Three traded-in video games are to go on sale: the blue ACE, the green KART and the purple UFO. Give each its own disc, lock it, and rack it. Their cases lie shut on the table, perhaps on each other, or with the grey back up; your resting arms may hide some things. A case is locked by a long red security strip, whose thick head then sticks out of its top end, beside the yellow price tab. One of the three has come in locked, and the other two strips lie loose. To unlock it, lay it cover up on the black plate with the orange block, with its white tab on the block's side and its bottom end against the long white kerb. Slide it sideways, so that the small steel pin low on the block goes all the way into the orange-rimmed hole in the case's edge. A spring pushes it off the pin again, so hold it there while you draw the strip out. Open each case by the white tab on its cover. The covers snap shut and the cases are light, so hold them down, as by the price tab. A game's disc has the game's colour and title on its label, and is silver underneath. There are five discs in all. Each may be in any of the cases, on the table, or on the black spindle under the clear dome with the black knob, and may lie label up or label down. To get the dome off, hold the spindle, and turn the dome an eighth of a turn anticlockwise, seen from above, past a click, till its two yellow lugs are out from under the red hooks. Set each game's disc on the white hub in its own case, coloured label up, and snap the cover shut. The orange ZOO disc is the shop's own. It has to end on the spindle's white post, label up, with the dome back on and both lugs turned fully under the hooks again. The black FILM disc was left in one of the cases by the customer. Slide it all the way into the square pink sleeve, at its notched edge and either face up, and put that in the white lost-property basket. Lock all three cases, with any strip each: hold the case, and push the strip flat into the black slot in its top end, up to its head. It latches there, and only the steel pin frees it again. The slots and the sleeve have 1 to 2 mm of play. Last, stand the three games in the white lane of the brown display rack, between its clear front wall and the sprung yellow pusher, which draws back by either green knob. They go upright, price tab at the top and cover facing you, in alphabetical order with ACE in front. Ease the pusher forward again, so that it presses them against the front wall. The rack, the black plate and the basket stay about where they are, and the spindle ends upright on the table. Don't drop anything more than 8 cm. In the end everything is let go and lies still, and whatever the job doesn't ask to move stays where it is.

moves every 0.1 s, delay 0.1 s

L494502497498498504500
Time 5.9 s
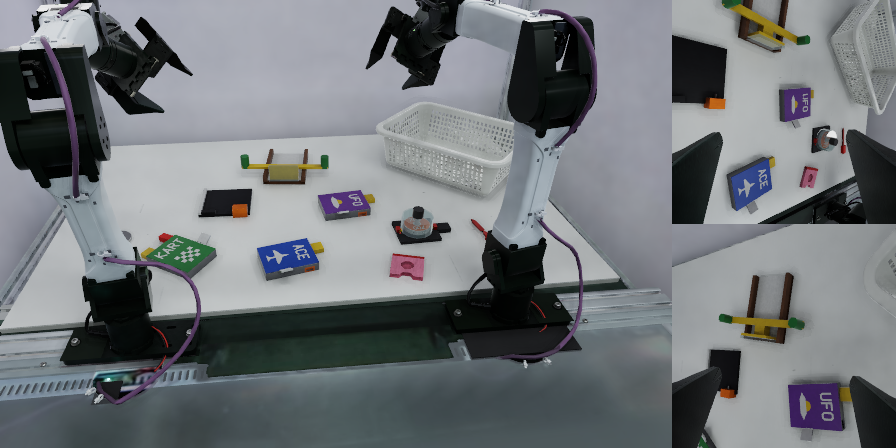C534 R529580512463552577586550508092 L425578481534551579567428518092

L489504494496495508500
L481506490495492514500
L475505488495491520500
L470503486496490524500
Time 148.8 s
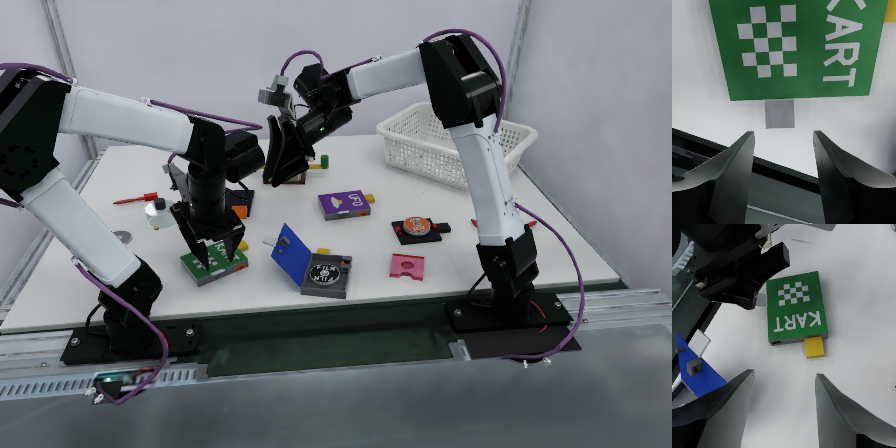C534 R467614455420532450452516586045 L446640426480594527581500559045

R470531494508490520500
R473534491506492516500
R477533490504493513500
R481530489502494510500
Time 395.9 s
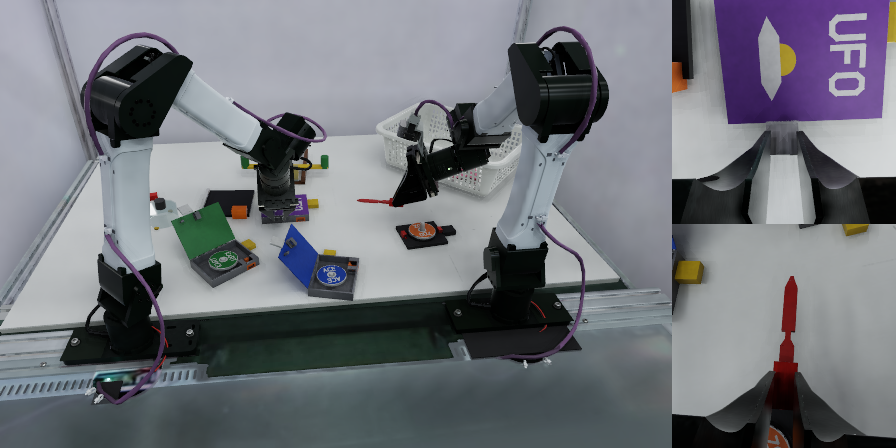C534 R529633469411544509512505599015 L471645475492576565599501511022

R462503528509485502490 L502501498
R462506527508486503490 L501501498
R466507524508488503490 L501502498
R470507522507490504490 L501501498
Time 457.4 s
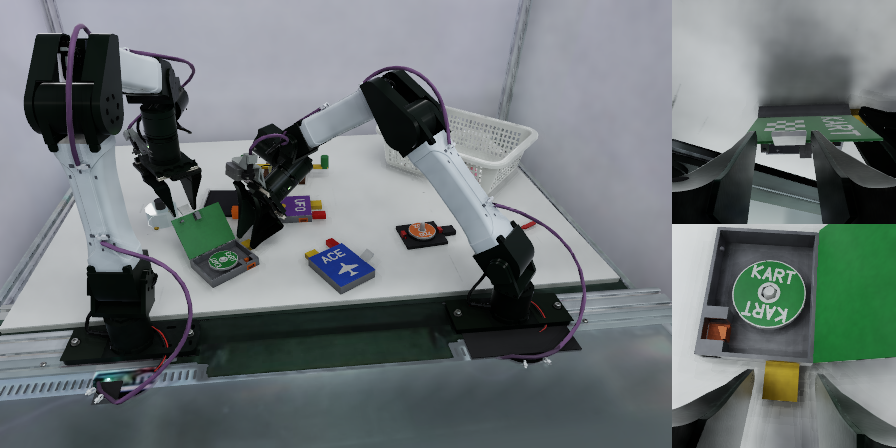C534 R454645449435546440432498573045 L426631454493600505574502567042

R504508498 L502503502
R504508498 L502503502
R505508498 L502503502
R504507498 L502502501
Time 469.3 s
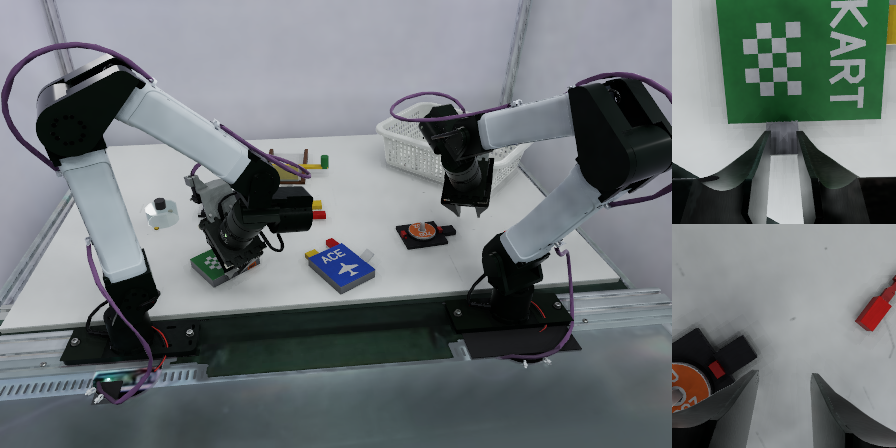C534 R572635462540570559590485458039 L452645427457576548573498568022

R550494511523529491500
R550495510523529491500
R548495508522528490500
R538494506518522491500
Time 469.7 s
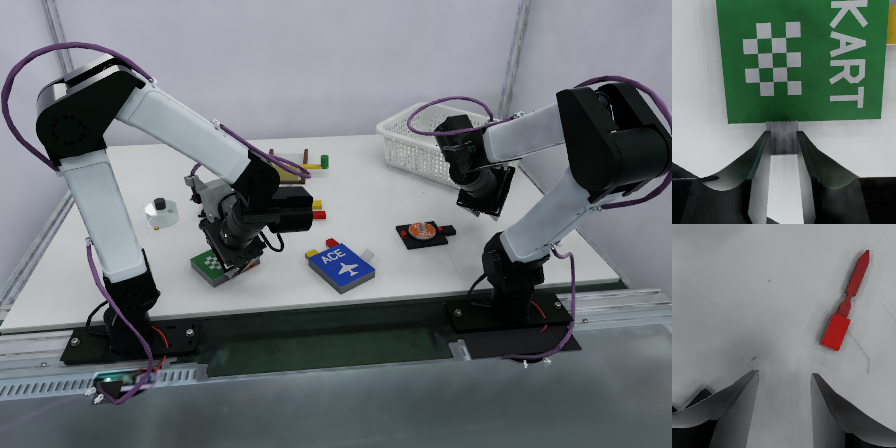C534 R583638464555561558577491437039 L452645427457576548573498568022

R534495504515519490500
R531495502513517491500
R531497500511517490500
R528497498509515490500
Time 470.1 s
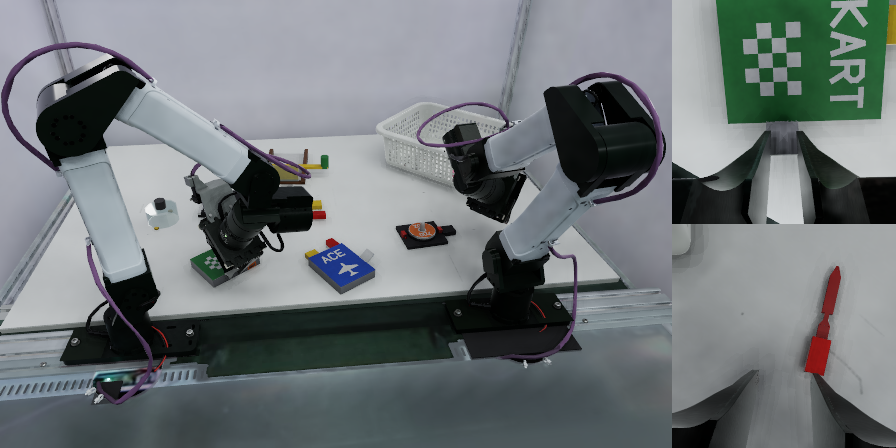C534 R590640465563554555567497426039 L452645427457576548573498568022

R525496498508513491500
R523496496507512491500
R522496495506511491500
R521498494505511491500
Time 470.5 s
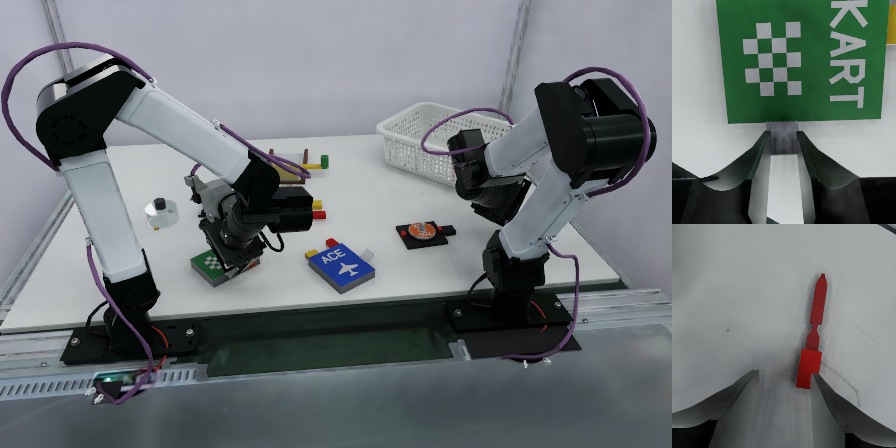C534 R593642466567551554563499422039 L452645427457576548573498568022

R521499494504511491500
R520497494504510491500
R518494494504509491500
R517492494504508491500
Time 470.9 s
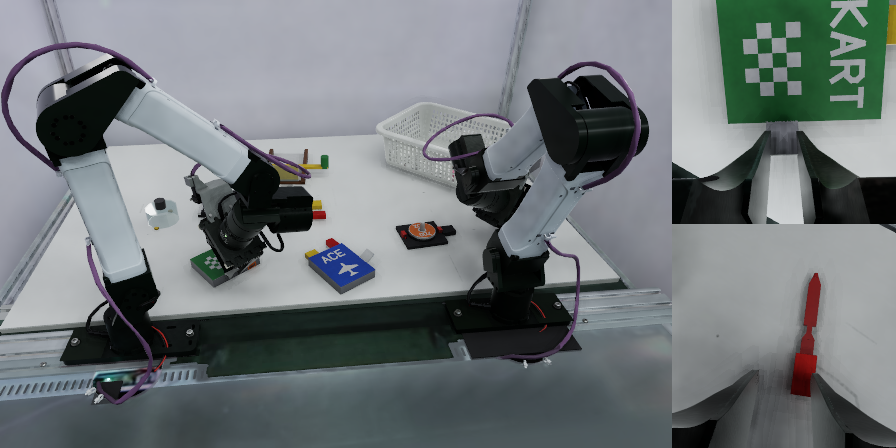C534 R594644466569550552560500420038 L452645427457576548573498568022

R516491494503508491500
R516492494502508491500
R516492493502508491500
R515493493501507492500
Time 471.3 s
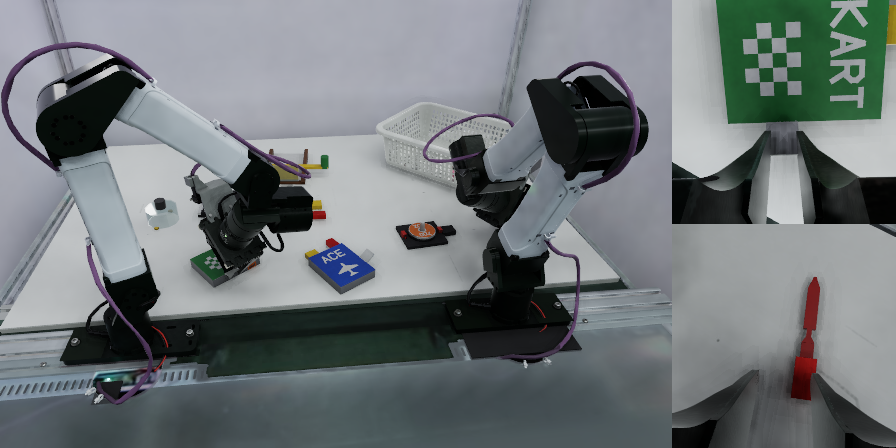C534 R595643466570548552559501419038 L452645427457576548573498568022

R513493494501506493500
R509494496501504495500
R506495497501503496500
R503497498
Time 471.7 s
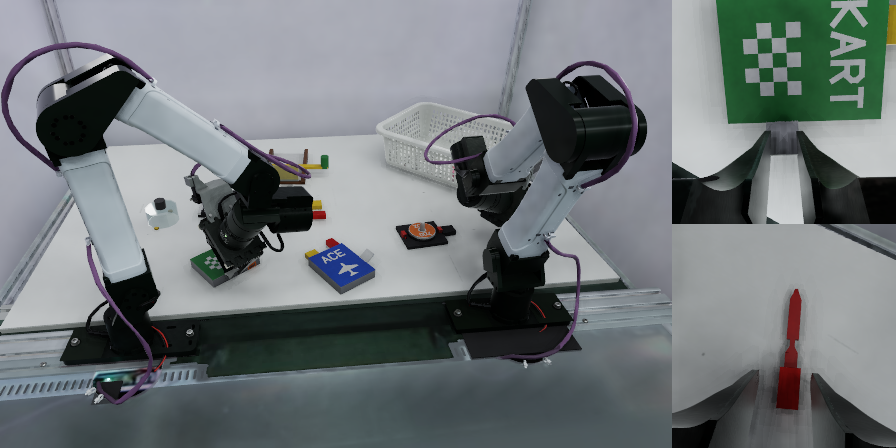C534 R598642465575544549555499417038 L452645427457576548573498568022

R501498499
hold
hold
hold
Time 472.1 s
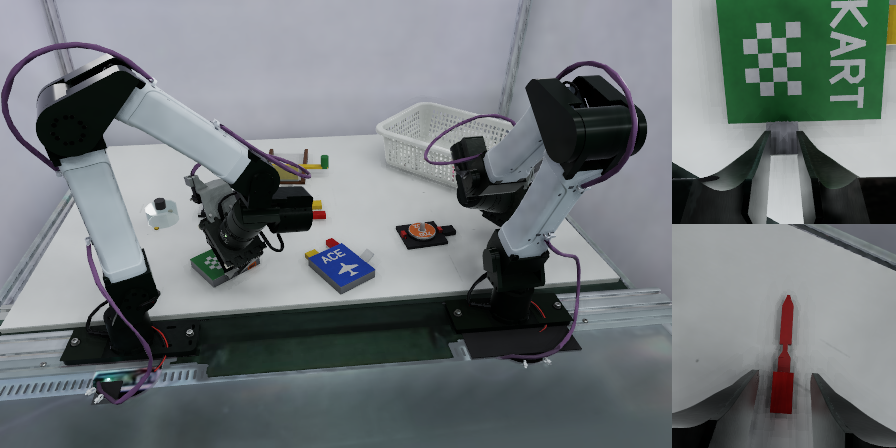C534 R599641464577542548554498416038 L452645427457576548573498568022

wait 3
R498506502
R497510502501499501500
R497513503
R497511502
R497508504
R497507504502499502500
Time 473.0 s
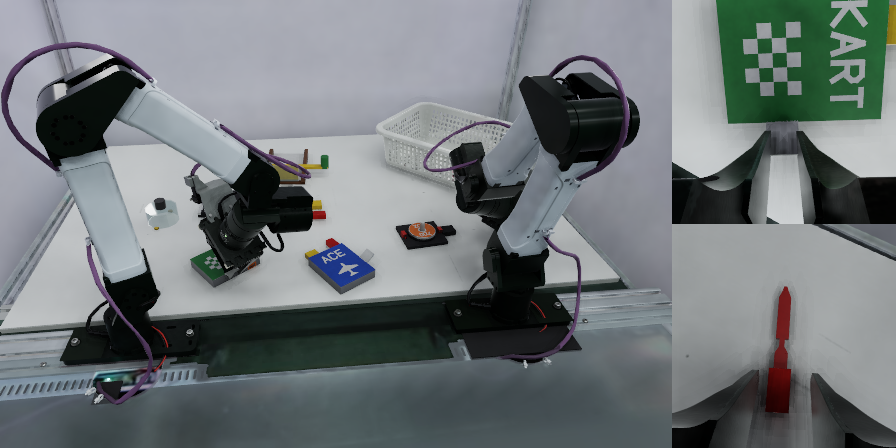C534 R599644464577543547554497416038 L452645427457576548573498568022

R498510502
R498511500
R498510501500499501500
R498507502
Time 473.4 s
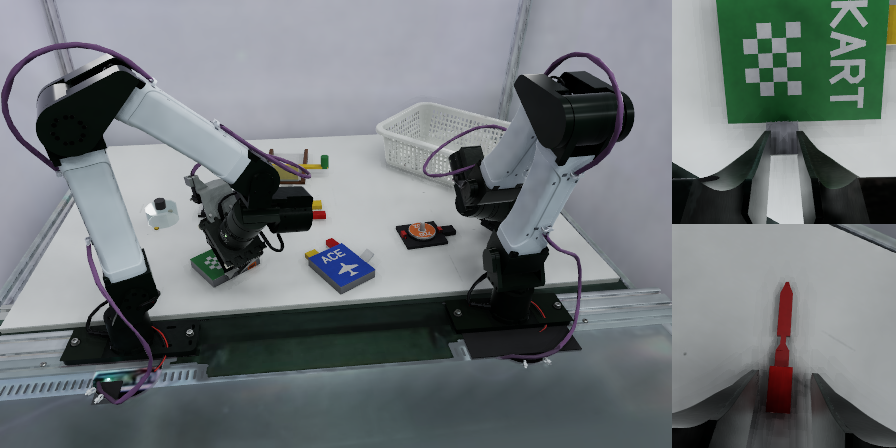C534 R599647464577543547554497416038 L452645427457576548573498568022

R498504503
R498503502
R498503501
R498504501
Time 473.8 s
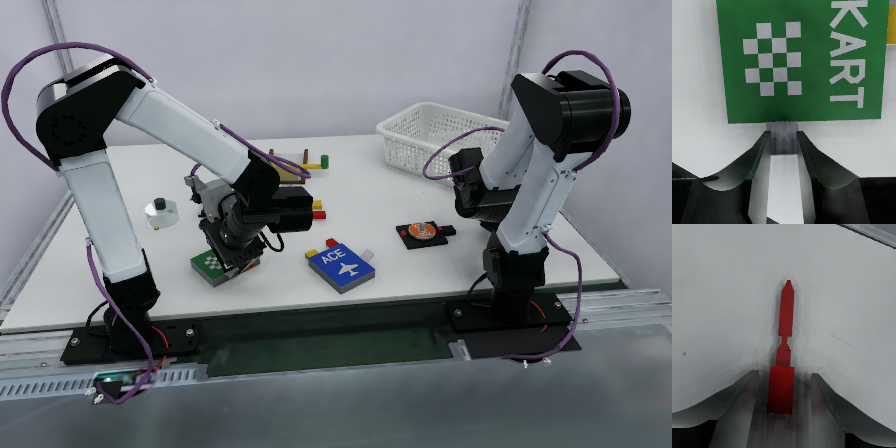C534 R599647464577542548554498416038 L452645427457576548573498568022

R498504501
R498503501
R498502501
R498502500
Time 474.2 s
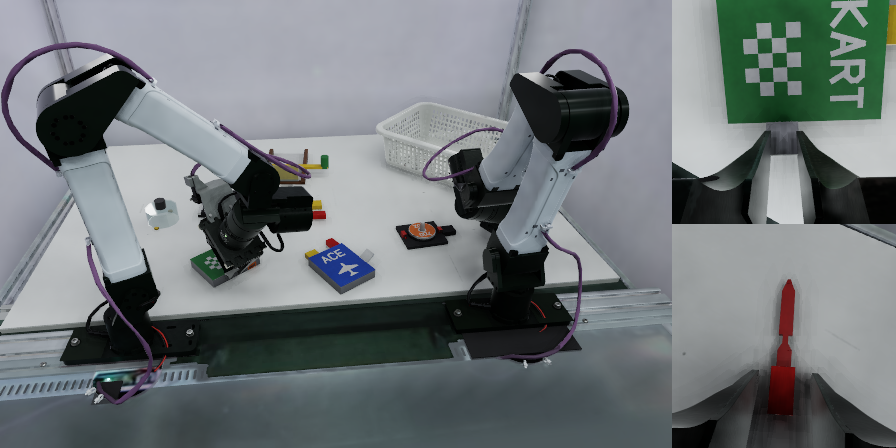C534 R599648464577542548554498416038 L452645427457576548573498568022

R498502500
R499502500
R499502500
hold
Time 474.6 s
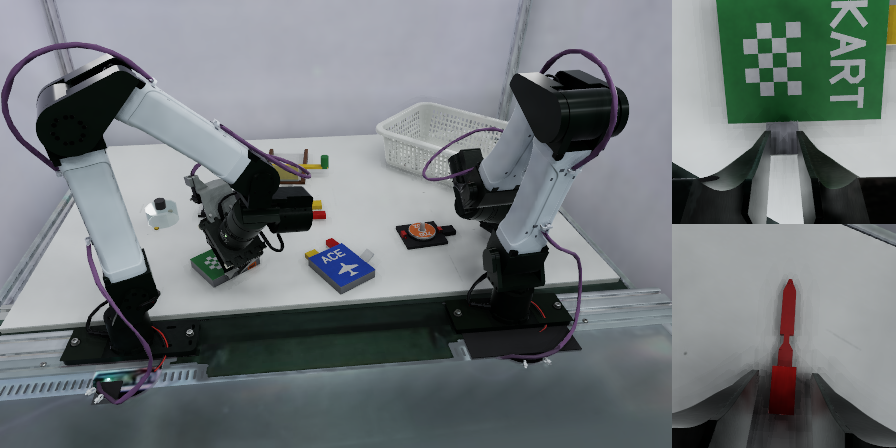C534 R599648464577542548554498416038 L452645427457576548573498568022

hold
hold
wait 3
R499501499499499501461
R499501499499499501461
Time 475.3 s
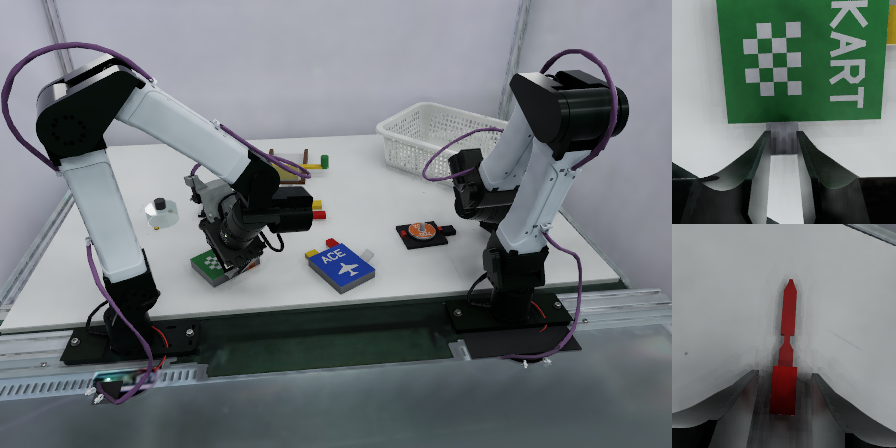C534 R599648464577542548554498416031 L452645427457576548573498568022

R499501499499500501476
R499501499499500501485
R499501499499500501485
R500501499499500501485
R500496495497500500490 L496492498499500502490
R501492491494500499490 L493484496498500504490
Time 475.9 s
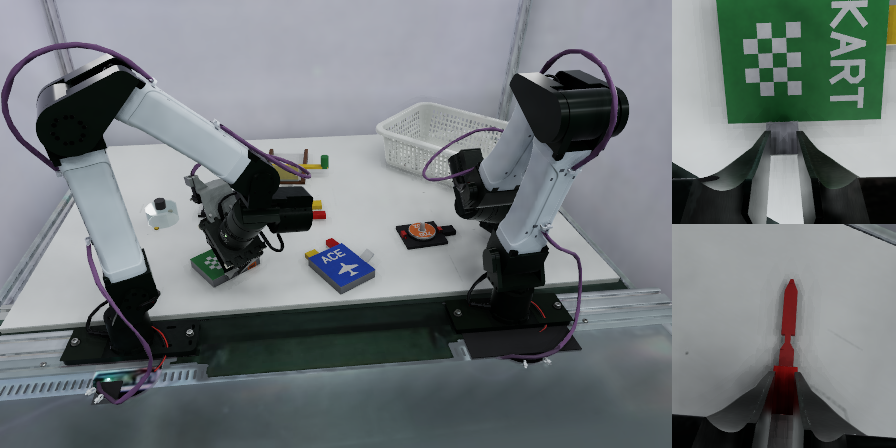C534 R599648464576543549554498416015 L452645427457576548573498568022

R498484491491497499490 L496475499498502503490
R497477495490496498490 L498467501498503503490
R492469501490492498490 L509466509500508500490
R488464504489488498490 L515469514501511499490
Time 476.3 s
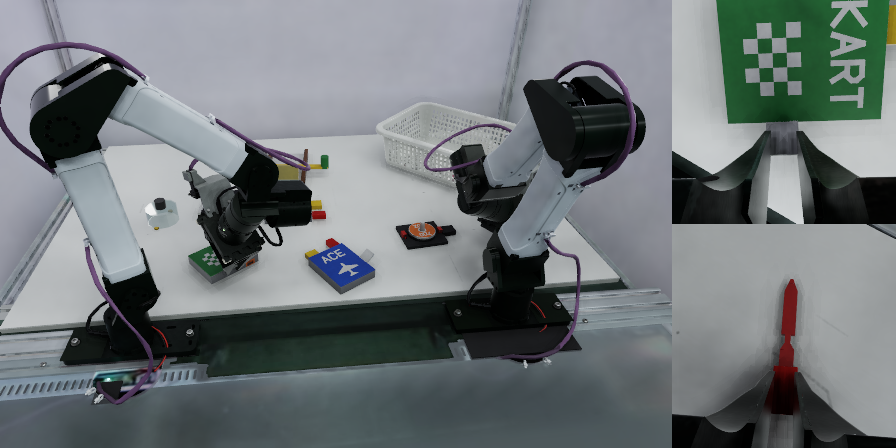C534 R597646461573549547558493419015 L452642427457577548573499568022

R483464505486484498490 L514485515501512500490
R480465504484481498490 L513496517501510500490
R479469504483479498490 L511505514502507500490
R479473503483478498490 L507512510502505501490
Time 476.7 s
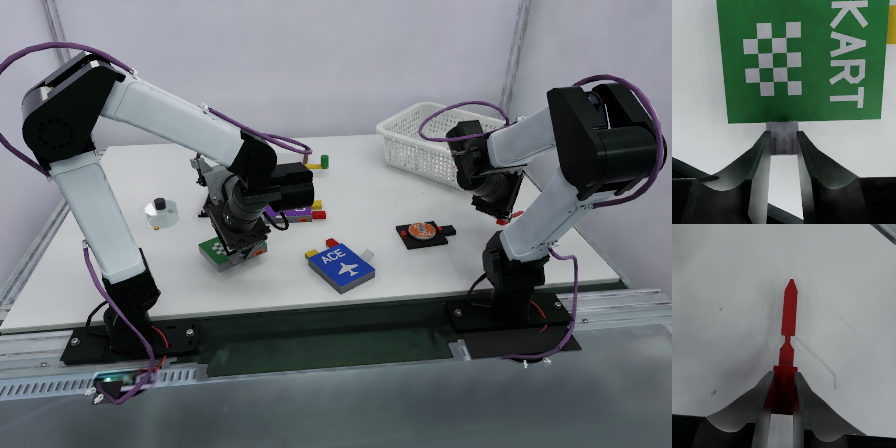C534 R590637462563558552570486430015 L456639431463578550578497562022

R479476502483477498490 L503516505501504503490
R478477504484476498490 L502515504501503503490
R477478506486476498490 L502509504502503502490
R477479507488476498490 L501504503502502502490
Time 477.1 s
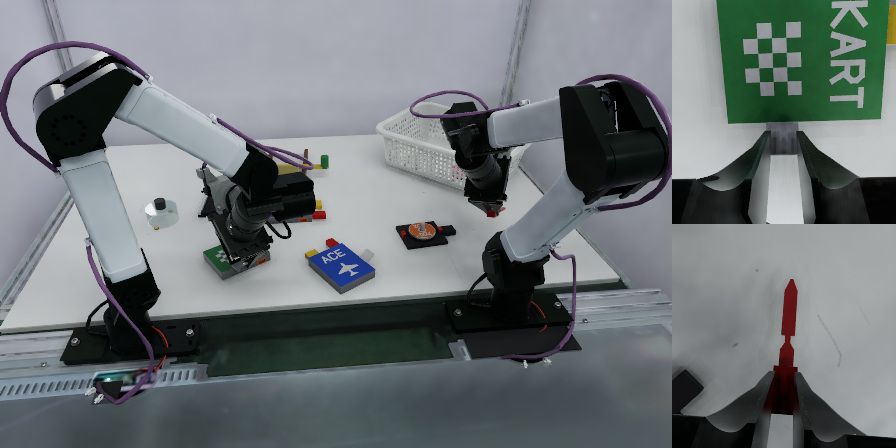C534 R583633462549569553584477451015 L456645431463578550580499560022

R477481507488475498490 L500501502501502502490
R478482507489475498490
R477482509490475499490
R477482510491475499490
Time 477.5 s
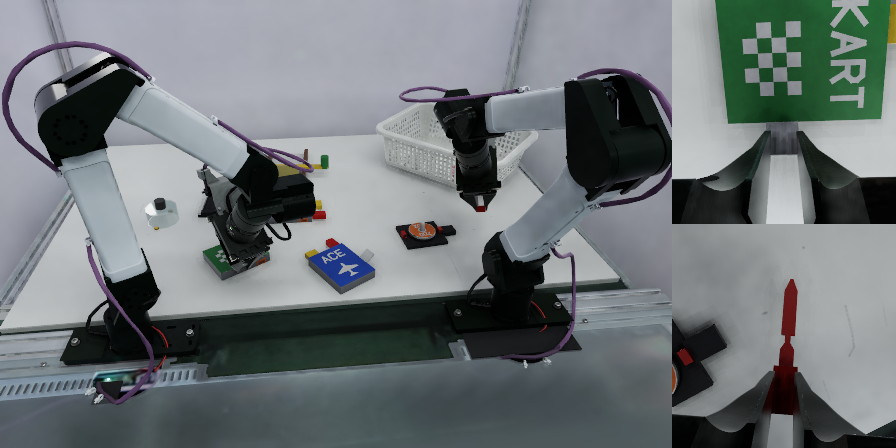C534 R575631461535578551594474477015 L455645431463578551580499560022

R476483510492474500490
R475483510492474500490
R475484510493473501490
R474484511494473501490
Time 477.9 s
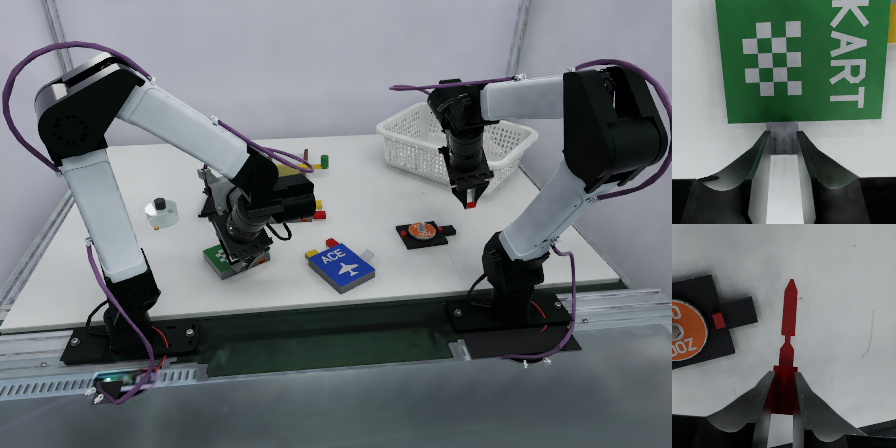C534 R568629460520586547597476503015 L455645432463577551580499559022

R474485511495473502490
R473485512495472502490
R473485512496472503490
R472485512497472503490
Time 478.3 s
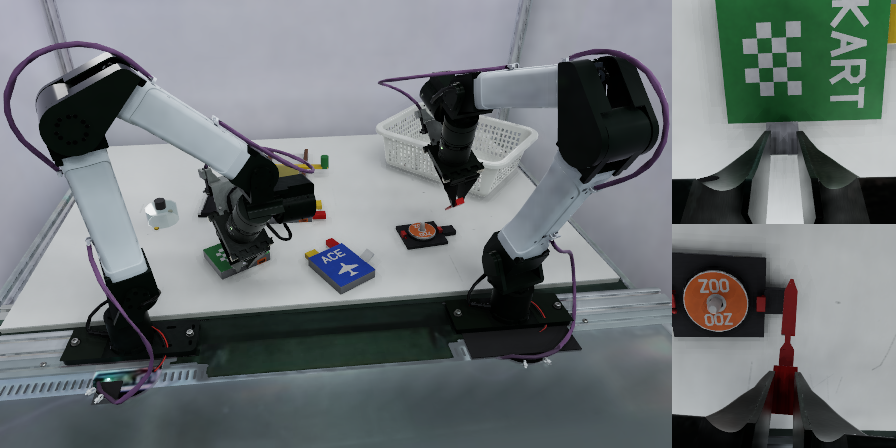C534 R560628460506592540594482529015 L455645432463577552581499559022

R472486512498471504490
R471486512498471505490
R471487512498471505490
R470487512499471506490
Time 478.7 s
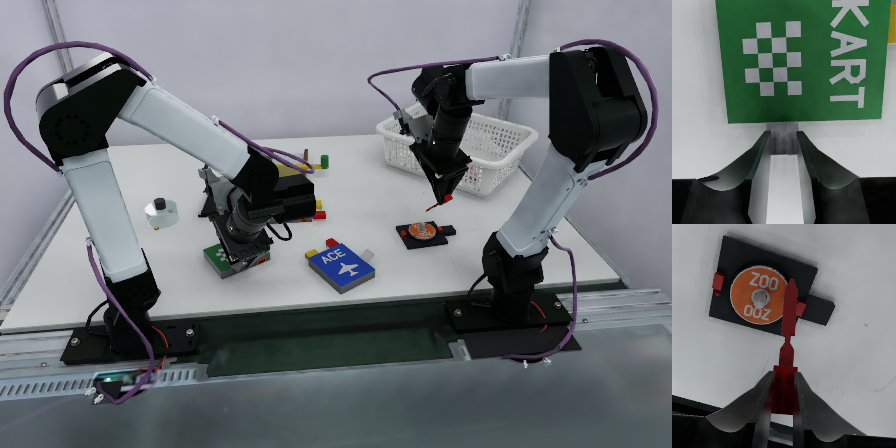C534 R553627460492595531584490553015 L455645432462577552581499559022

R469488511500471507490
R469488511500471508490
R469489511501471509490
R468489512501471510490
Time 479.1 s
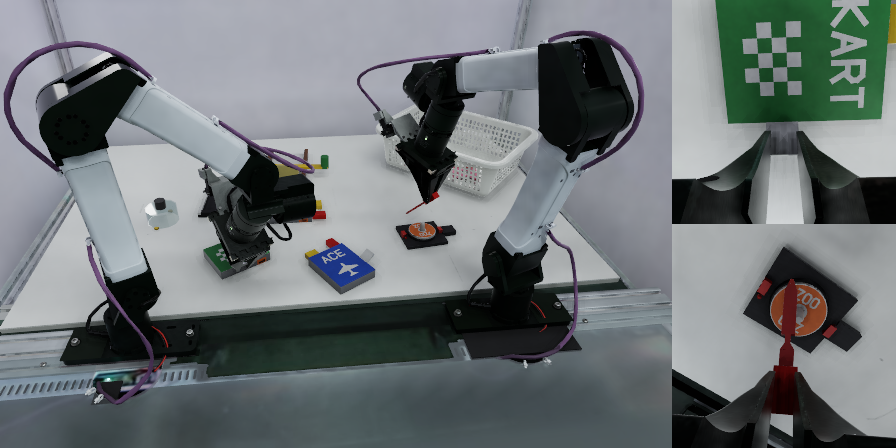C534 R545626459478596520569500573015 L455645432462577552581499559022

R467490511502470511490
R466490510502470512490
R465490510502470513490
R465490509503471513490
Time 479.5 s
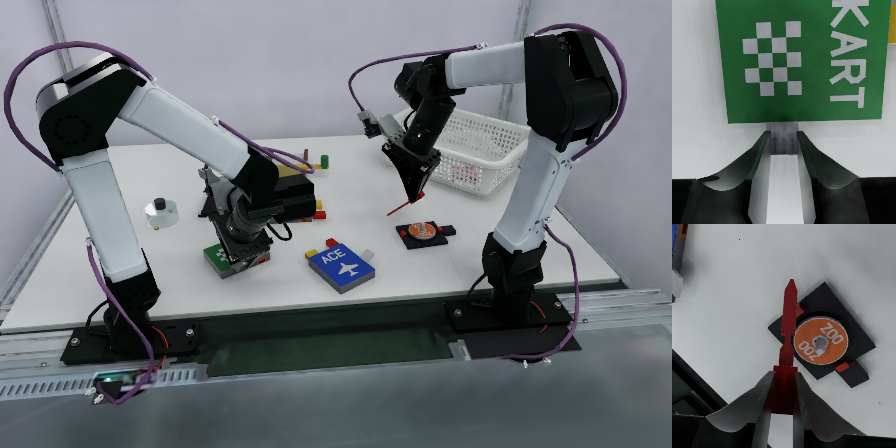C534 R537626459466594508548511587015 L455645432462577552581499559022

R464490509503471515490
R463491508504471516490
R463491508504472517490
R462492508504472518490
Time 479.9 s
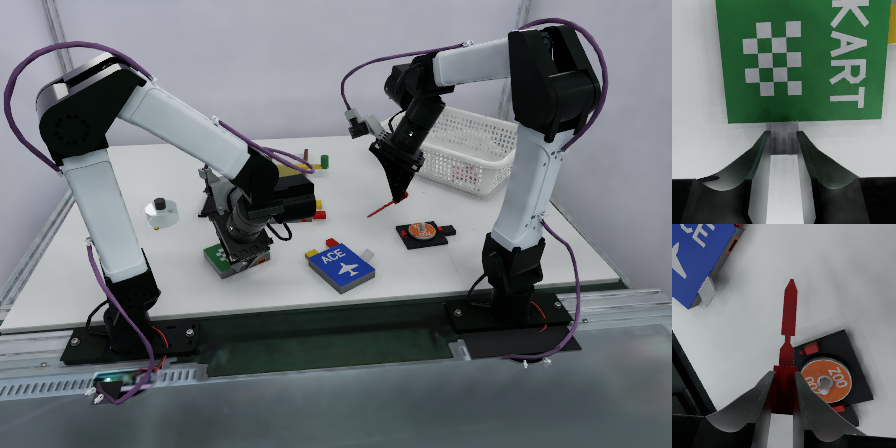C534 R528626458454589495524518595015 L455645432462577552581499559022

R461492507504472519490
R461493507504473520490
R460494505504473521490
R460494505505474522490
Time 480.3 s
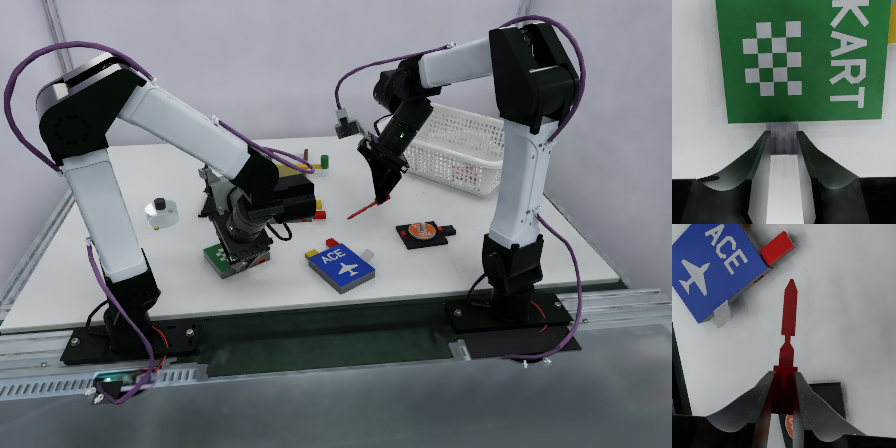C534 R520627458445581481498522598015 L455645432462577552581499559022

R459494504505475524490
R458494504505476525490
R457495504505477526490
R455497504506477527490
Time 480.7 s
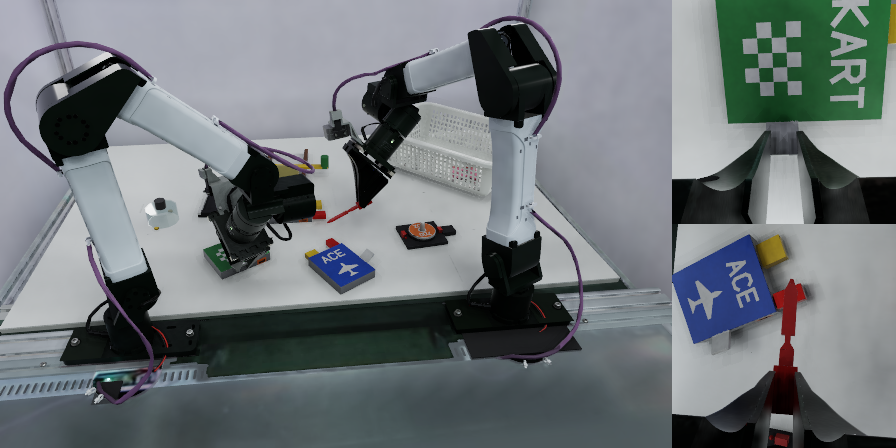C534 R510629457437570467474521594015 L455645432462577552581499559022

R454499503506478528490
R453501503506480529490
R453505504507482529490
R455506506507485527490
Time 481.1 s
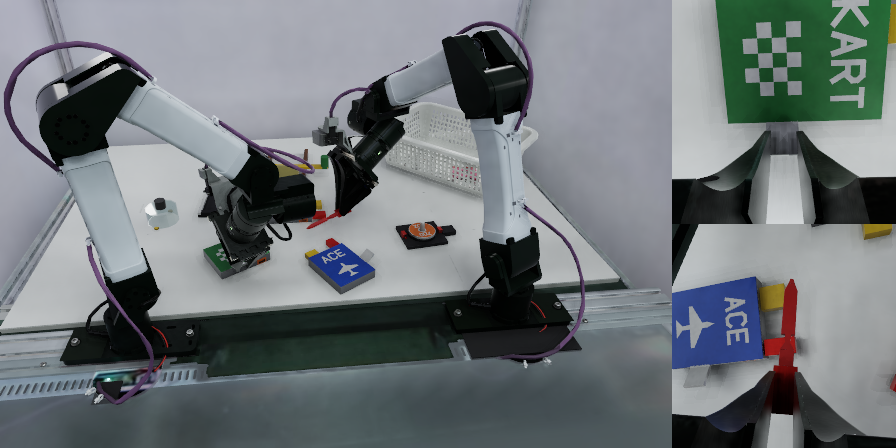C534 R500632455432557453454516587016 L455645432462577552581499559022

R461504507507489524490
R467503508507492519490
R473502507507495516490
R476502507506496513490
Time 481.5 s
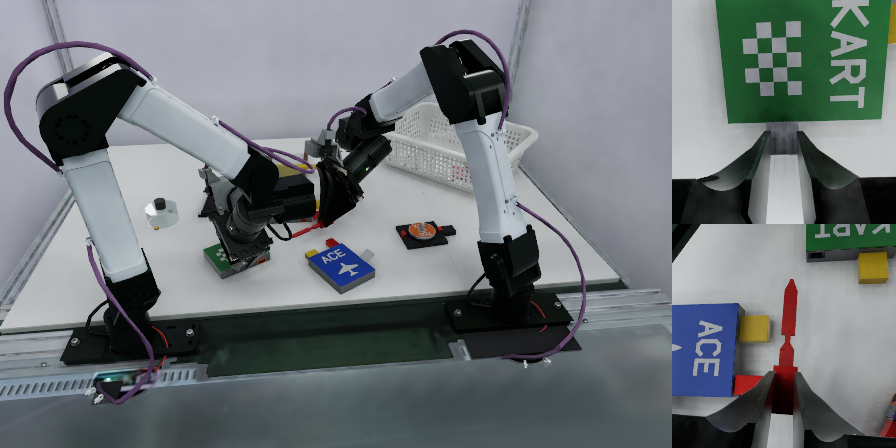C534 R492637454429547447444508582015 L455645432462577552581499559022

R479503506505497511490
R483505504504497509490
R486503504504498508490
R488503503503498507490
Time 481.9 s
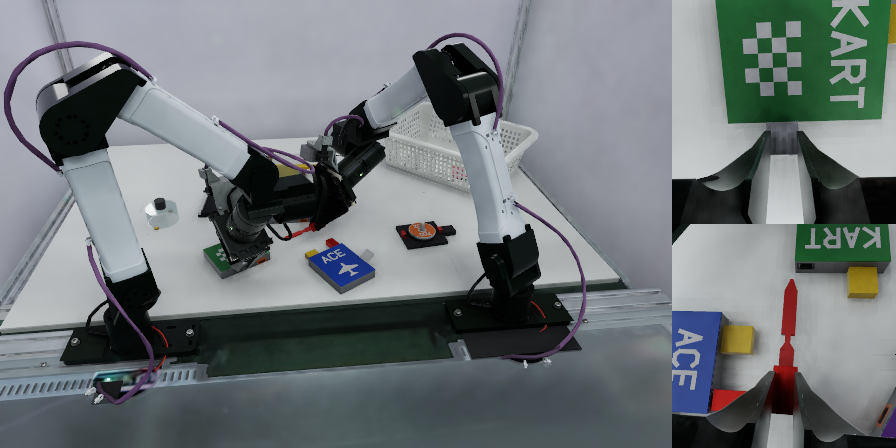C534 R489639454428544446442504581015 L455645432462577552581499559022

R490504502503498506490
R491507499501499505490
R492508499501499504490
R492506499501499504490
